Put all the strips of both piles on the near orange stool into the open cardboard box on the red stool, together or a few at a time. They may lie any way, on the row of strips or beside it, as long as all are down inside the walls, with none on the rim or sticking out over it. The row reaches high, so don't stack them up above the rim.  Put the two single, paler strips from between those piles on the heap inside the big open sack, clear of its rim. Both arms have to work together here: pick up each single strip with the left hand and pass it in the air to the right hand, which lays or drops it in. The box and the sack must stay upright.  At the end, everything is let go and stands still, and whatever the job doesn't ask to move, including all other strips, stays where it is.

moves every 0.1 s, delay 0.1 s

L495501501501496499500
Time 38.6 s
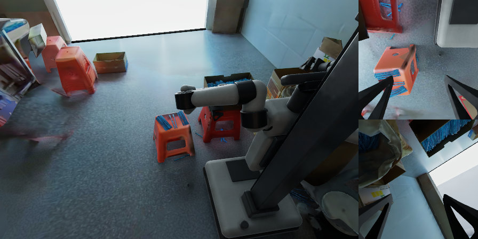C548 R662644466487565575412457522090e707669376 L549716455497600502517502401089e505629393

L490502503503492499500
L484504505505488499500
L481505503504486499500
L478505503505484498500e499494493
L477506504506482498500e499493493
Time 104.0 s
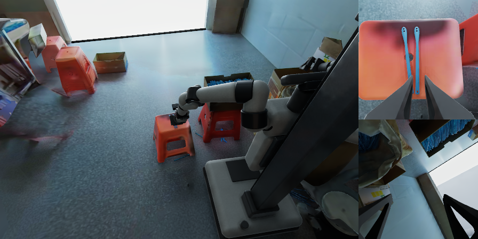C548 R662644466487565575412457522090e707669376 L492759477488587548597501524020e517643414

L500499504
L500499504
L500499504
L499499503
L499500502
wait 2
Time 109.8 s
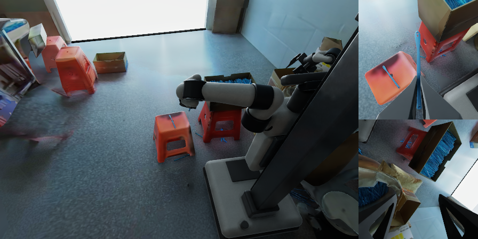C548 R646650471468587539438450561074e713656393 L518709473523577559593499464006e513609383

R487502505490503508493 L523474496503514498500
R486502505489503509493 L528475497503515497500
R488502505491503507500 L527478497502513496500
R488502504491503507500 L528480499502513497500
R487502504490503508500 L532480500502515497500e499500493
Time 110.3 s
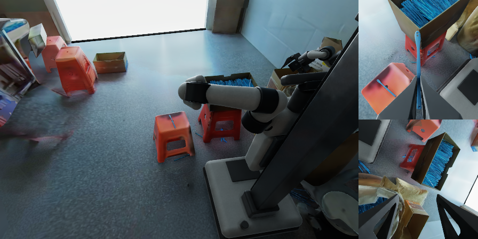C548 R640652473459588525448455572067e713651399 L529698471538574556584499445006e514605376

R488502505491503507500 L532482501502514496500e498501495
R488502505491503507492 L530485502502513495500
R487502505490503508492 L532490499501514496500
R488502505490503507500 L535487502501514496500
R488503504490503507500 L538484504502515495500
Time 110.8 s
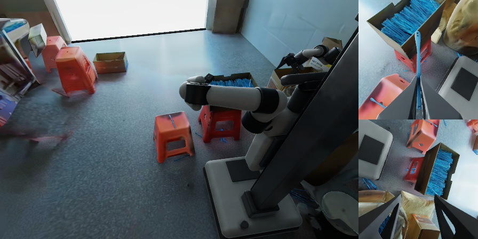C548 R633653475448585512457462582058e712647404 L542690472552570550571498430006e514605375

R487503505490504508500 L540481505503517495500
R488503505490504508500 L537484503502516496500
R488504505490503507493 L537484503502515496500
R488504505489504508493 L538483503502516496500
R488504505490504507500 L537484502502516496500
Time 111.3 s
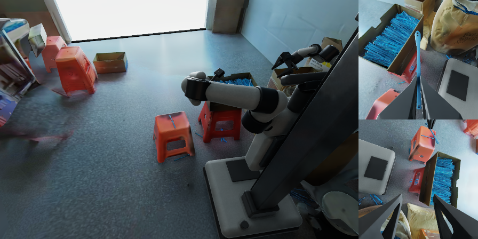C548 R627654477437578501467472590053e711643409 L559683474566564539554497416006e515604380

R489504505490503507500 L536485502502515496500
R488504505489503508500 L536485502502515496500
R489505505490504507500 L534486502502515497500
R486505505489504508493e498489510 L534487501502515497500
R483505506486504510493e497487511 L533487502502515496500e500506520
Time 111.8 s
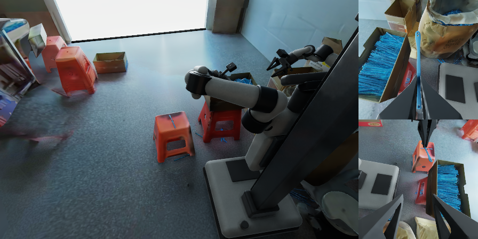C548 R621656480427568492476486596049e710640413 L576675476577559526533498406006e516604387

R488500503493502505500 L522491501501511497500e499506514
R486499501496501504500 L518495499500509498500
R483503504493503506500 L522495498499511498500
R478510501493502505500 L518494499500509498500
R478513499495501503500 L508496500501505499500
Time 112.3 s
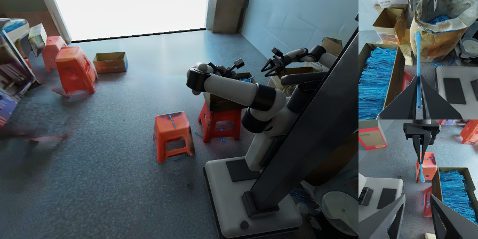C548 R614658481420558486482499598044e709636417 L587671478582555515518500402006e517605394

R485508499498500502500
R488507498e497490505
R489506498e497489505
R487503496
R488499497
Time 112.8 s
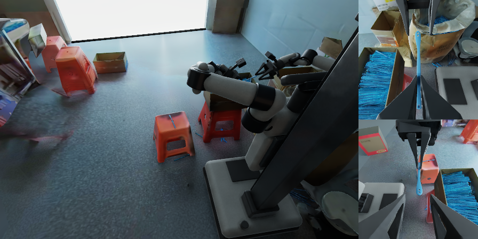C548 R607663481418555485483502599044e707633421 L588670478583555513516500401006e517605395

R493502498
R494502497
R494502498
R493502497
R493503497
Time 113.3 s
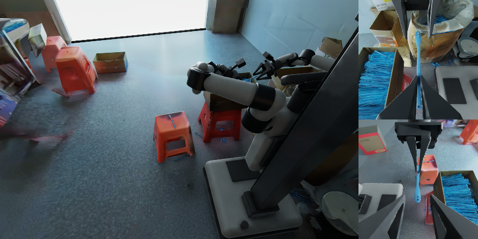C548 R604663481418555485483501599044e706632422 L588670477583555512515500401006e517605395

R493503497
R494503498
R496501498
R497500498
R498499499
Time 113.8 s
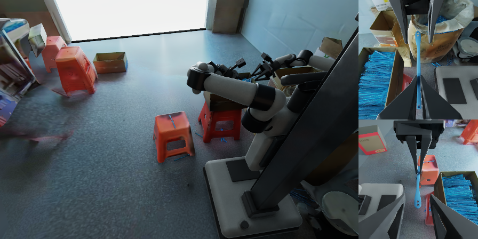C548 R602664480418555485483501599044e705631423 L588670477583555512515500401006e517605395

R498500499
R498500498
hold
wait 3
R499500500500500500494
R498500500500500500494
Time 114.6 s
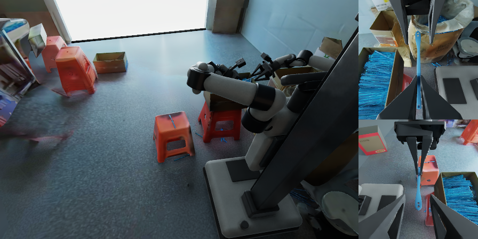C548 R602664480418555485483501598042e705631423 L588670478583555512515500401006e517605395

R497500500500500500488
R497500500500500500488
R498500500500500500488
R499500500500500500488
R500500500500500500488
